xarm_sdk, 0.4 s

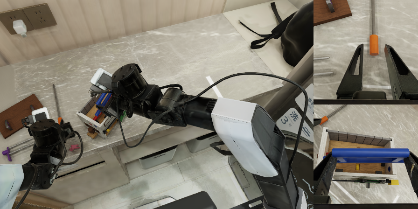R 444 39 181, 71 48 -51, 65 -72 24, 87. L 479 237 41, 85 7 -52, 8 -100 -1, 30. Camera 81 10 675, 49 -16 -85, -31 -95 0
right.set_servo_cartesian([444.4, 39.0, 181.5, 154.9, -55.5, 63.3])
right.set_gripper_position(734)
left.set_servo_cartesian([478.9, 237.2, 40.9, -179.2, -58.6, 4.0])
left.set_gripper_position(252)

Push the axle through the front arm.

right.set_servo_cartesian([443.8, 38.1, 170.3, 157.0, -56.7, 60.6])
right.set_gripper_position(388)
left.set_servo_cartesian([479.0, 236.2, 41.3, -179.5, -58.6, 4.3])
left.set_gripper_position(248)
